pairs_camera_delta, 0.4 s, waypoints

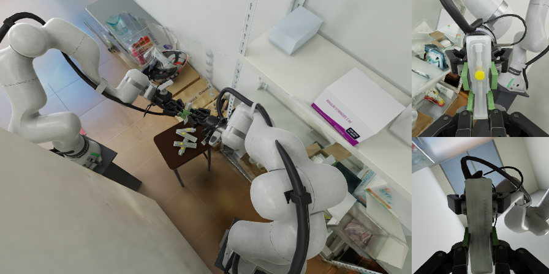R -84 -122 1029, -83 -46 30, -54 54 -65, 31. L -101 -106 1056, 81 54 -22, -54 54 -65, 20. Camera 1938, 0 -37 -93

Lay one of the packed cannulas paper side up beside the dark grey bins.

R: rotation rx=+0.0 ry=+0.1 rz=+0.0 grip=-31 | L: grip=+28
